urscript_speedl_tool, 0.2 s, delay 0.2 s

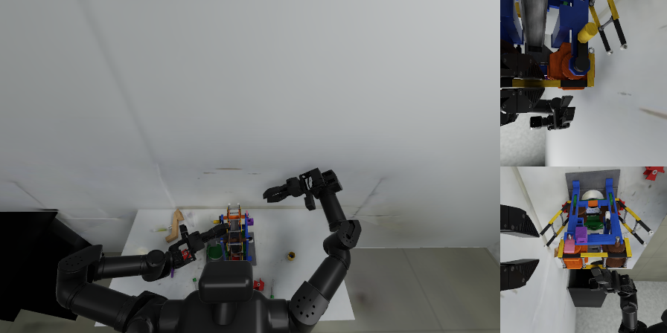R 102 864 575, -81 58 -2, -58 -81 -2, 34. L -91 935 455, 88 -2 47, -2 -100 0, 12. Camera 1232, 2 74 67, 100 -2 0

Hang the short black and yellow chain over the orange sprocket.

speedl(in_tool([0.000, 0.000, 0.000, 0.00, 0.00, 0.00]), a=5) # right
rq_move(255) # right
speedl(in_tool([0.000, 0.000, 0.000, 0.00, 0.00, 0.00]), a=5) # left
rq_move(131) # left
